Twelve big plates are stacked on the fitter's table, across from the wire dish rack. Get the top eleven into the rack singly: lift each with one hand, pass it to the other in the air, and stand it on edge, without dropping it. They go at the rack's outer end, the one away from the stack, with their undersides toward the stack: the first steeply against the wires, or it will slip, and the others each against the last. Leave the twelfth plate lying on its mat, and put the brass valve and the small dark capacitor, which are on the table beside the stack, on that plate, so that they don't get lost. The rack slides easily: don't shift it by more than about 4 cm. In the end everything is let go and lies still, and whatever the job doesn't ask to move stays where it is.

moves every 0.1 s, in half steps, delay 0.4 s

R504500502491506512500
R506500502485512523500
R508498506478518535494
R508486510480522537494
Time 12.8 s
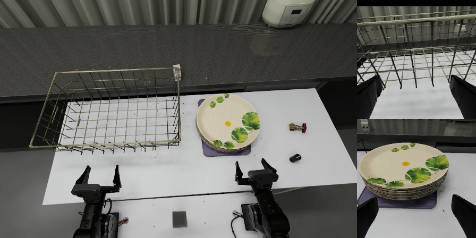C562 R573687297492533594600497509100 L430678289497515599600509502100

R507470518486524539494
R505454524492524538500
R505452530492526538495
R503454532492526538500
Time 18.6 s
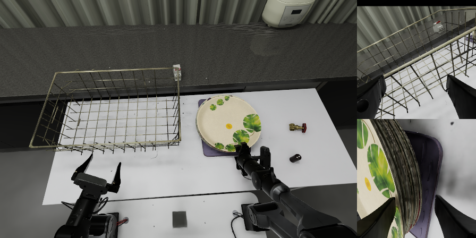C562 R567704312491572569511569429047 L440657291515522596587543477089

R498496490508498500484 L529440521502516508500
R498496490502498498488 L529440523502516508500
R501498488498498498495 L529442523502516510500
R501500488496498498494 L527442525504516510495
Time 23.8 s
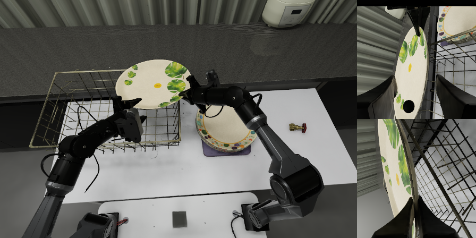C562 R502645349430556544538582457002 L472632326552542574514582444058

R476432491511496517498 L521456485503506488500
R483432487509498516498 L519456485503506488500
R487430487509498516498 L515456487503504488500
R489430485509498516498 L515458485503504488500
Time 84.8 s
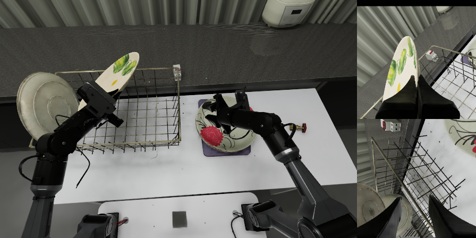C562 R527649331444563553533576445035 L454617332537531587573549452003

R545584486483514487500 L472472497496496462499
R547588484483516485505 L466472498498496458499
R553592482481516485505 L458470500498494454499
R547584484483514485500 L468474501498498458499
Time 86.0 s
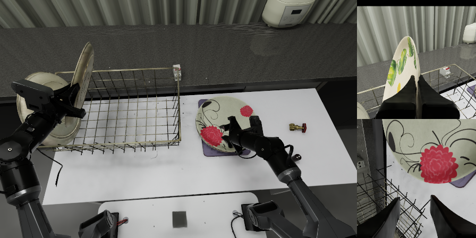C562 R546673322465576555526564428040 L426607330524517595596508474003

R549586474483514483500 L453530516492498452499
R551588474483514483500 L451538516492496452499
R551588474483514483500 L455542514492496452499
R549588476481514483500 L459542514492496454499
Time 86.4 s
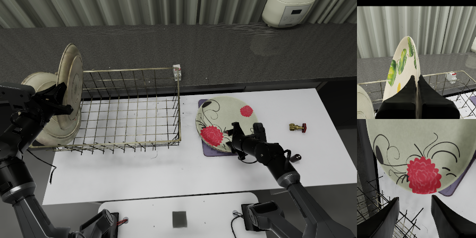C562 R553682319473580554522560423045 L415609331517517597599494484003

R537572480483510485500 L477528511496502460499
R531568487483508487500 L485524511498502464499
R528570491485506487500 L490524510500504466499
R526572491483504487500 L492526510500504466499
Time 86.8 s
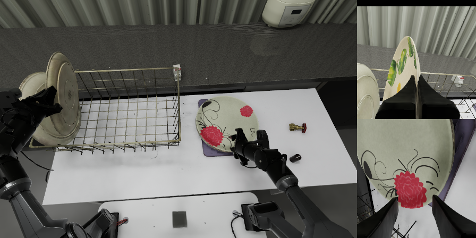C562 R559689317482582554518557420045 L403616332509521597598480495003

R525568489483504487500 L494524508499504468499
R523562489483502487500 L496518508501504468499
R521560487484502489500 L502512508501504470499
R521558485484500489500 L502510508503506472499
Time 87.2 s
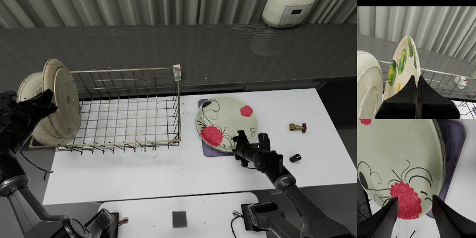C562 R562693317486583555515556419045 L399621333506524597596473500003

R521558485484500489500 L502512508503506472499
R519558485482500489500 L500514508501504472499
R517556483482500489500 L502512508501506474499
R515552481484498489500 L506508506503506476499
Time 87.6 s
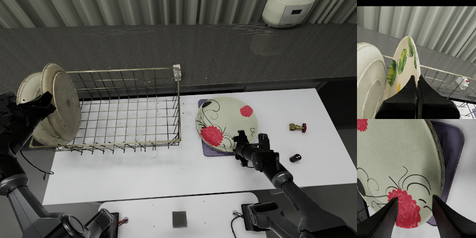C562 R563696319489583555513556418045 L396623333505526596595469504003

R515548481484496489500 L510504506505508478499
R513546481484496489500 L512502505505508480499
R511546478484496489500 L512500505505508480499
R511544478484496491500 L512500505505508480499
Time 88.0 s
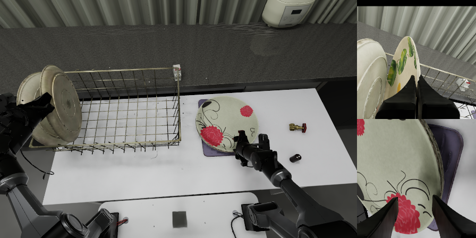C562 R564698319490583555511556418045 L395625334504527596594465506003

R509536482486496493500 L514498505505508482499
R505524488490496496500 L520496505505508486499
R502512492494498498500 L518492503504508490499
R502504496 L514492503504506494499
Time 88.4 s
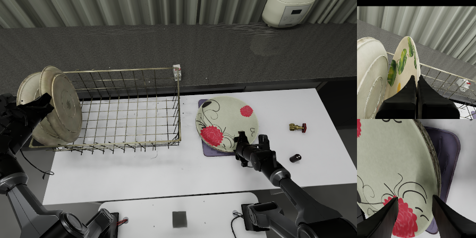C562 R565700318492585552513553416045 L393626334504527596593463507003

L510496500502504496499
L504498500
hold
hold
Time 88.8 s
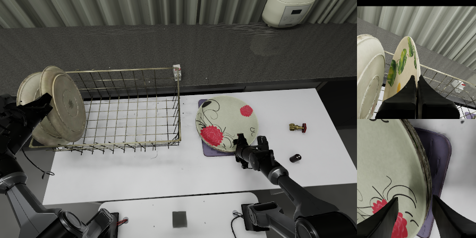C562 R566703317493587549516550415045 L395626334508525596591458504003

hold
hold
hold
hold
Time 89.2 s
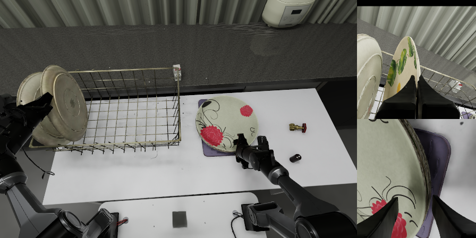C562 R566703317493587549516549414045 L395626334508525597590457503003

R502518492498502500500 L476514501496508506499
R505538484496502498500 L450528500492516510499
R504548490 L438534501490522510499
R500544502 L440532503490524508499
R498530510506498500500 L466528500494518506499
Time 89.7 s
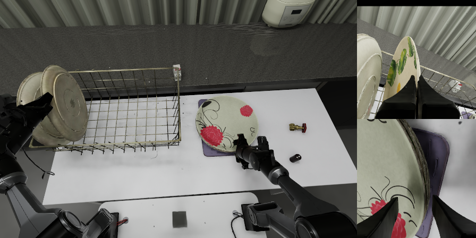C562 R566704316493587548516549414045 L395626334510525596590457502003

R498528500 L490528498496514506499
R501532476 L496514494500506506514
R506540454 L490508496500502506510
R507534440498498500500 L482508497500500504505
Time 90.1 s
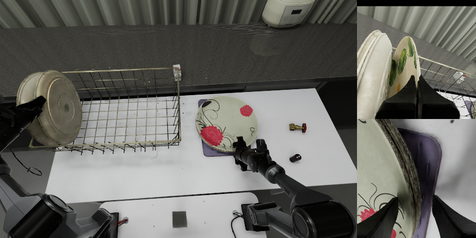C562 R566710317494587549514549414046 L384633335519531593590458496003

R509528430498498500500 L476508497
R512524418498500500500 L472506495498496502500
R512524416498500500500 L470502495
R509524428500498500492 L472496495498496502500
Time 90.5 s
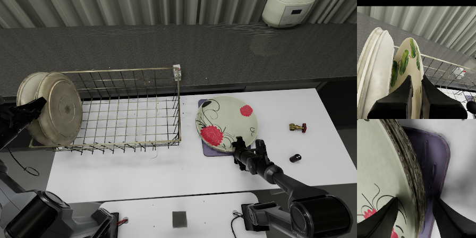C562 R566710318492582556514557419046 L383634335520531593592460493013

R507524440502498502492 L474492495498496504500
R504522454504498502481 L478490493496496504500
R504522464508498502484 L482490493494496504500
R501508478508498500476 L484476493494496506500
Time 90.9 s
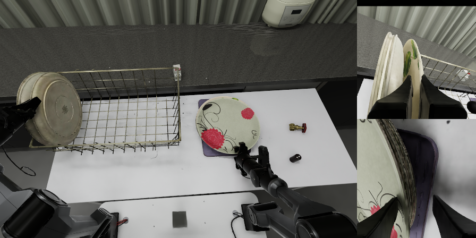C562 R567708312491576565513565426044 L378633335517530594592462496012

R499496486508500500483 L484464493494494508500
R501498484500500500488 L486444493494490506505
R501504482 L490430494494486502505
R499504486494498500500 L490428492494484500500
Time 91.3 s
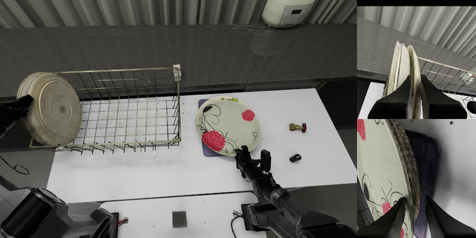C562 R567705312489566575511575435017 L374629335513531594593464498012

R499504486494496498493 L518448495495492512500
R499502486494496498494 L550470496497502522500
R499506488492496498494 L556486499497508526500
R499498486496496498495 L564488499499510532507
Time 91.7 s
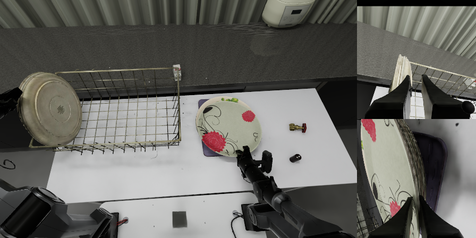C562 R567703312489564576510577437007 L372617334507531595594467504016

R499486486500496496496 L568492499498510534507
R499486484500496496496 L556498499499506530500
R500470504504500500497 L548498498501504530500
R499448526510506506497 L546500500501504530500
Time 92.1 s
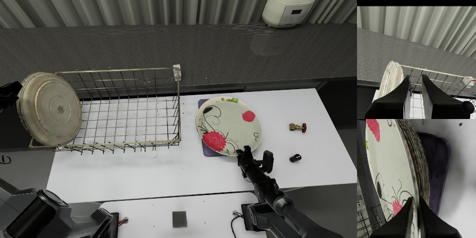C562 R567700312489562578509579439004 L381612334509532594597477499020

R498430542516508511497 L548502502501506532500
R494412550521508515497 L550504500501506532507
R492400552523508515498 L550506500503506532507
R489386558529508517498 L548508500503504532500
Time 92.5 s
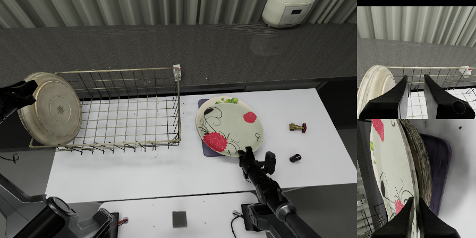C562 R568696311490561578509579439003 L394610334513533593599491489023

R485368561535504518498 L546508500503504532500
R479360561537502518498 L544510500503504532500
R477358559537500516498 L542512502503504532500
R471358555535494516498 L540514502505506532506
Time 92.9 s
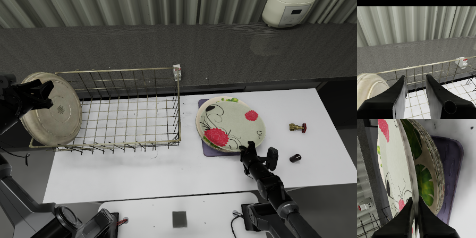C562 R568690315491561579502579439003 L407609333517534592598507479029

R466358550535492514498 L538514502505506532506
R462358548533488514498 L538514502505504532500
R456360546532484511498 L538516504507504530500
R450362546532480509498 L536516504507504530500
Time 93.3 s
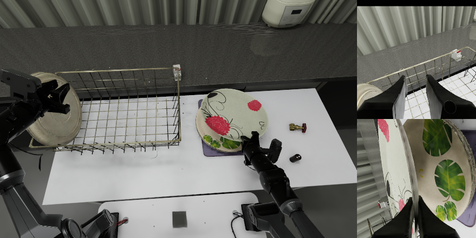C562 R567677321489554583495583445003 L419610332521535591593522470032

R448366544530480507498 L532516503509504532500
R444372543528478505498 L532516503509504532507
R440378541526478503498 L532516505511506533507
R438384539524478503498 L530514507511506533500
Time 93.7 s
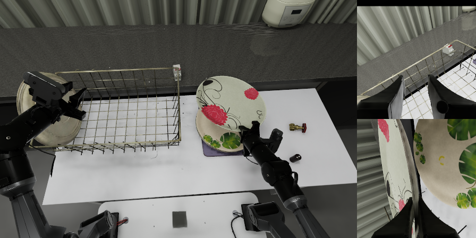C562 R560663326480549585494586449003 L431611330526537589585535461034

R432390537522478503498 L530514507513506533500
R430396537520476503498 L530514507513506531500
R426398535520474503498 L530514507515506531500
R424404535518472505498 L530512509517506531507
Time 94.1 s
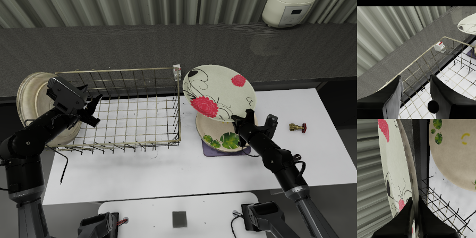C562 R550652331467546582501587451003 L442614328530538587575547453041

R418406532518472505498 L532512509517506533507
R421410528518474507498 L530510511519506531500
R419416526516474507498 L530510511519508531500
R417418526516474507498 L532508511521508529500
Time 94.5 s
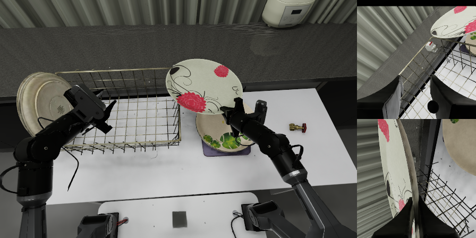C562 R538646336454548575511587451003 L452617325535540585563557447044

R417420524516474509498 L532506511521508529500
R415422522514474509498 L534506512523508529506
R413426520512474511498 L534506512525508527506
R417426516512474511498 L531504513525508525500
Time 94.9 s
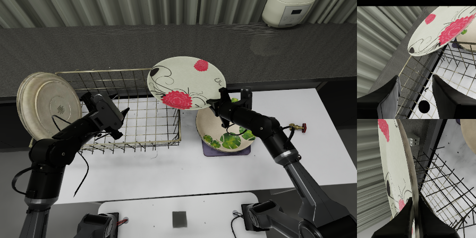C562 R525643341443550565522585453003 L461620322540542582548566443047

R440424507513482513498 L517496517523504519500
R448424502513486515498 L513492519523502517500
R452422502513488517498 L513492521521502515500
R452420500513490517498 L513494521521502515500
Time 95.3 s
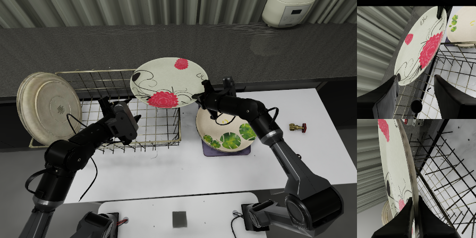C562 R512643346435554553532583454003 L470624320543544579533574441052

R456420498513490517498 L509494522521500515500
R462420494513492519498 L507494524521500513500
R468420493513494519498 L505492524522498511500
R470422493513494519498 L505490526520498511500
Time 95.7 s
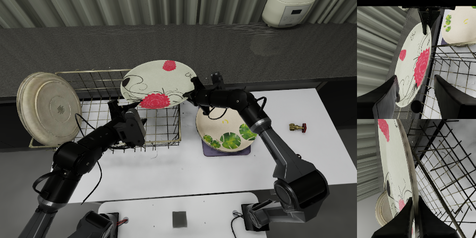C562 R505645348431557546537581455003 L474625318545544578525577441052

R472422491513494517498 L505490526520498511500
R472422491511496517498 L505488526520500511500
R472422491511496517498 L505488526520500511500
R478422489511498519498 L501488528520498509500
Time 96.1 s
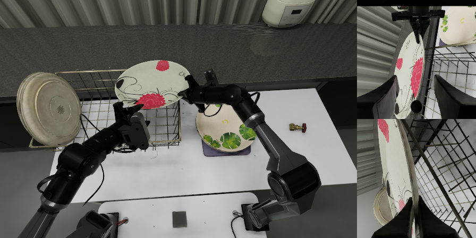C562 R501645349429557542539581457003 L476627317545545577521579442052

R485424487511500519498 L499488528520498509500
R489424485511502517498 L497486530520496507500
R491424486511502517498 L495486530520496507500
R491424486511502519498 L495486530520496507500
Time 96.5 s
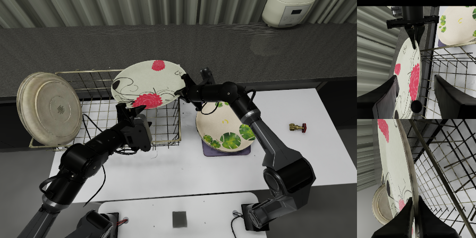C562 R498645350428557540541581458003 L477627317546545576519579442052

R491422486511502519498 L495486530520496507500
R491428488511502517498 L497486526518496507500
R494436490509502514498 L497488518514498505500
R498452496508502510498 L495490512510498502500
R500476500506502504498 L496492506
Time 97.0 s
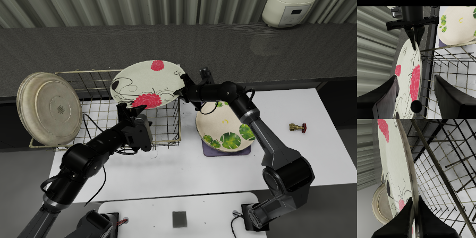C562 R498644350427556540540582458003 L477627318545544578518581444052

R502494502 L498496504
R502504504
R502506502
R502506502
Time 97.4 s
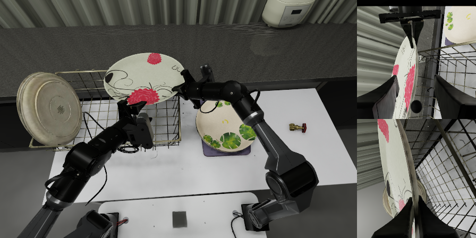C562 R496636348424549542534586462003 L477626320544540580517584449052

R502506502
R502506502
R500504502
R500504502
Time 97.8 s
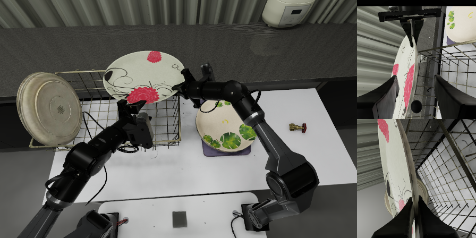C562 R496636348424549543534586462003 L477626320544540581516585449052

R500504500
R500504500
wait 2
L513510523498500502490
L528520547498500502490
L531520556498500500495
L533514558500500500489
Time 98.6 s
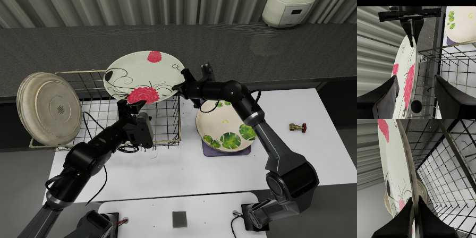C562 R497636349424549543534586462003 L477626320544540581517585449052

L531508556502500498489
L522498543504500498485
L515492529504500498489
L503482512506500498485
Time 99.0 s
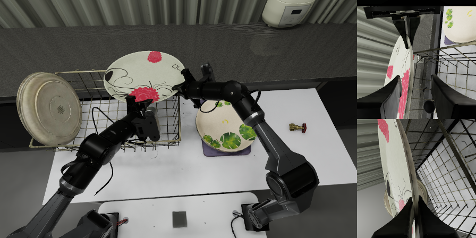C562 R497636349424549543534586462003 L482632328543544579515583446038

L500478504506500498489
L498478498506500498495
L498480496
L498480496
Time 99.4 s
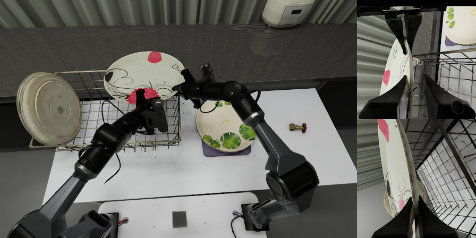C562 R497636348425550543535586462003 L485635335543545579515582445018

L498480494
L498482494504500498487
L498484494502500498487
R500496502 L498490494
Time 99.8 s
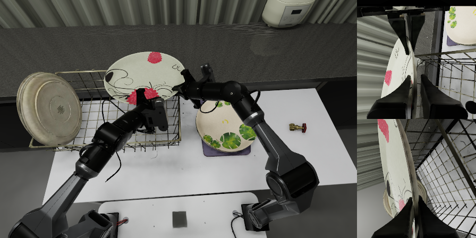C562 R497636348425550543535586462003 L485635335543544579515583446013

R502496502 L500492494
R502498502 L500492494
R502498502500500500520 L500494494
R502498502500500500520 L500494496
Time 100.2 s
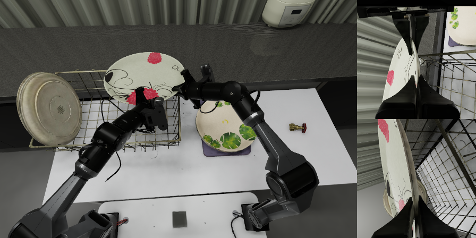C562 R496636348424550543535586462003 L485634336543543580517583447003

R502500502500500500513 L502494498
R502510498 L500492500
R502510498 L500494502
R502510498 L500494502
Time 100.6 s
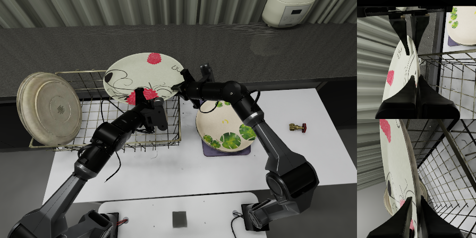C562 R496635348424548543533586463020 L485634335543544579517582445003

R525496485 L500494502
R547482472 L500494502
R541484474 L500496502
R544482466496496498508 L476482501499492488498
R550482460496496498508 L454472500493484474498
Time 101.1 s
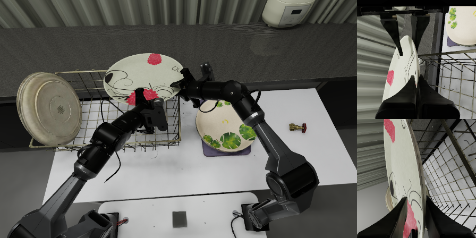C562 R497634348424548544533587463021 L485634335543544579516582446003

R556518459490502494506 L438464499490480465498
R552556462483508487500 L430462499490478461498
R533568474483508487500 L450476498491484472498
R535582482481512485500 L454476498491484472498
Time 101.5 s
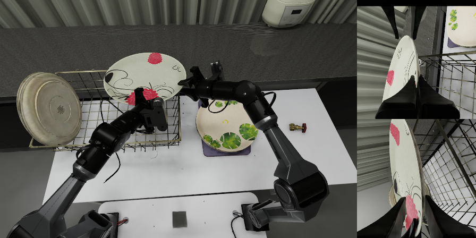C562 R506627345424546546532588465028 L483631334543542580521581445003

R545588484481516485500 L450478498489484467498
R539576490483514487500 L458482498491486472498
R541580490481514485500 L456478498491486470498
R547586488481516485500 L452476498490484465498
